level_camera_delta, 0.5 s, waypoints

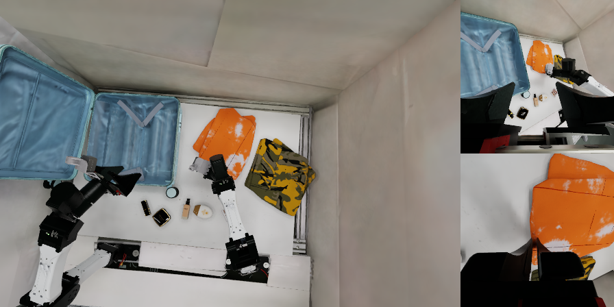R -58 1114 105, -36 86 36, 43 -19 88, 9. L -349 800 69, 51 42 75, 83 -47 -30, 95. Camera 1170, 1 99 16, 100 -1 0

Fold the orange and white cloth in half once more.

R501470510508502502491 L500500500
